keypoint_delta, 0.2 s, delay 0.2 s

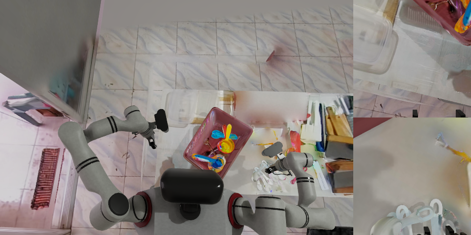R 488 1223 110, 0 100 -1, 86 0 52, 28. L -119 1092 240, 11 99 -3, 18 -5 -98, 62. Camera 1249, 0 95 31, 100 0 0

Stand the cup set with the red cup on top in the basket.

R499507500525501518477501489 L500500500501500496499500505
